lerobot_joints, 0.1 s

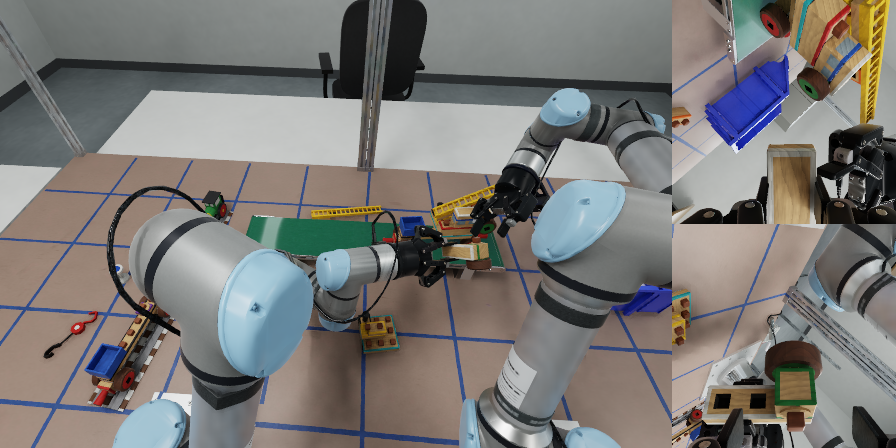R joints 76 -65 73 -30 -72 54, 414 -255 316, -79 52 -34, -58 -43 69, 72. L joints -120 -113 -124 41 55 235, 392 -183 272, 39 -89 -21, 70 14 69, 31. Camera -110 57 897, 67 3 -74, 6 -100 1
{"right_j1.pos": 76.1, "right_j2.pos": -64.7, "right_j3.pos": 72.7, "right_j4.pos": -30.3, "right_j5.pos": -72.3, "right_j6.pos": 54.3, "right_grip.pos": 83, "left_j1.pos": -119.6, "left_j2.pos": -112.7, "left_j3.pos": -123.9, "left_j4.pos": 40.8, "left_j5.pos": 54.7, "left_j6.pos": 235.3, "left_grip.pos": 36}

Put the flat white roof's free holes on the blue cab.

{"right_j1.pos": 76.0, "right_j2.pos": -64.7, "right_j3.pos": 72.7, "right_j4.pos": -30.3, "right_j5.pos": -72.4, "right_j6.pos": 54.3, "right_grip.pos": 82, "left_j1.pos": -119.4, "left_j2.pos": -112.4, "left_j3.pos": -124.2, "left_j4.pos": 40.3, "left_j5.pos": 54.6, "left_j6.pos": 233.3, "left_grip.pos": 0}
